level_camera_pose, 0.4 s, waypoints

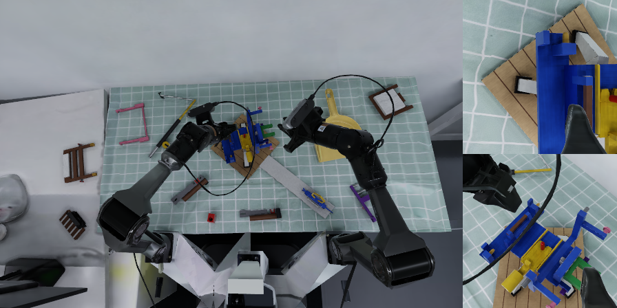R 101 756 323, -60 64 48, 63 -1 78, 19. L -87 878 351, 23 89 39, 94 -31 16, 31. Camera 1062, -6 95 30, 100 6 0
R525689331440564548563499578019 L478719338523589539594469516031

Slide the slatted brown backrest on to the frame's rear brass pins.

R525689331440564548562499578018 L441727352500594534578479558032
